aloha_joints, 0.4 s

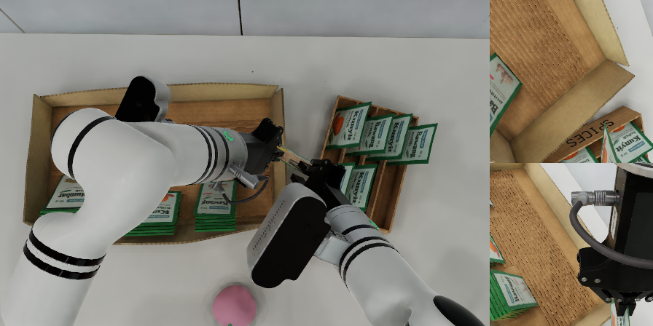R joints 45 104 -117 -104 -155 -81 178, 434 -56 201, 57 23 -79, 77 -48 42, 15. L joints -70 -116 75 53 143 84 -264, 463 -18 198, 22 -42 -88, 77 -48 42, 2. Camera 306 -3 863, 21 3 -98, 2 -100 -3
[-1.221, -2.032, 1.304, 0.931, 2.497, 1.474, -4.604, 0.03, 0.779, 1.810, -2.048, -1.817, -2.700, -1.420, 3.109, 0.26]

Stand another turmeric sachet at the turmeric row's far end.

[-1.101, -1.958, 1.486, 1.159, 2.439, 1.562, -4.473, 0.00, 0.532, 1.793, -1.903, -2.051, -2.662, -1.507, 3.337, 0.38]
